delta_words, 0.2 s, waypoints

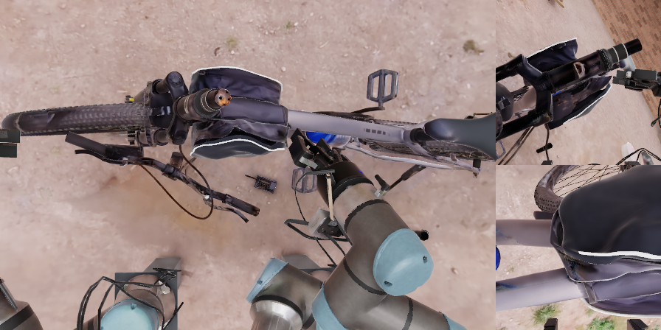R 152 774 85, -25 75 61, -84 -48 25, 54. L -348 724 72, 93 36 -1, 31 -82 -48, 54. Camera 1610, 5 100 5, 100 -5 0

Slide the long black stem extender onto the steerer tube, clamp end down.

R right 82 down 88 near 15 tipnear 12 cw 12 tipleft 11 close 1 L right 0 tipaway 0 open 1
